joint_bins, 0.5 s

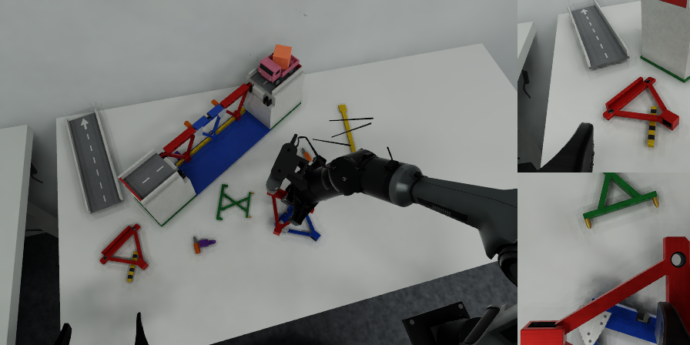R joints 29 104 -59 22 28 -40, 338 -76 66, 26 35 -90, 78 -62 -2, 18. L joints -2 0 2 -2 22 10, 174 285 144, 93 -5 -36, -11 -98 -16, 100. Camera 98 54 740, 41 -11 -90, -26 -97 0

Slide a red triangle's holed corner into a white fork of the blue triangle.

130 136 121 163 151 36 43 128 128 128 128 128 128 255
